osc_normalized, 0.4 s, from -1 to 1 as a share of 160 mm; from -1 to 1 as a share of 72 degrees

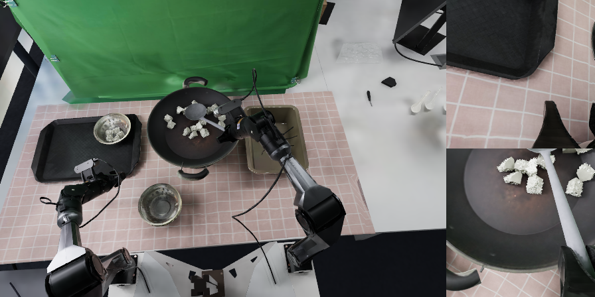R 366 -87 255, 41 31 -86, 51 -86 -7, 15. L 287 316 126, 59 -26 -76, 14 -90 41, 33. Camera -94 -42 1026, 46 -2 -89, -6 -100 -1

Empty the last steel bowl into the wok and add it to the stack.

[-0.381, -0.314, -0.010, 0.000, 0.002, 0.000, 1.00, 0.642, 0.426, -0.069, 0.019, 0.012, 0.072, 0.34]
